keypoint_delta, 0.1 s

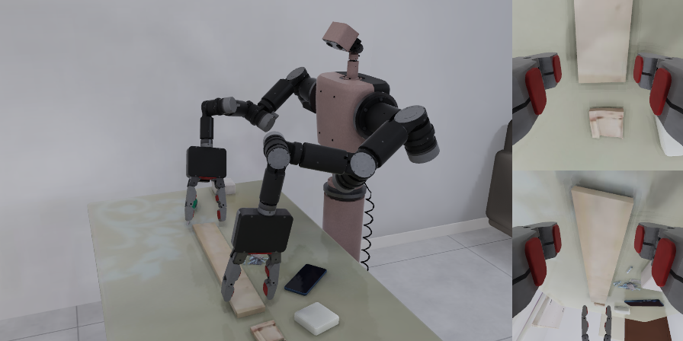R -183 806 1695, 1 87 -50, 94 16 30, 106. L -24 811 1219, -19 98 5, 94 17 28, 106. Camera 857, 0 34 94, 100 0 0

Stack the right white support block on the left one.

R500486500504501501496499499 L500486500500500500500500500
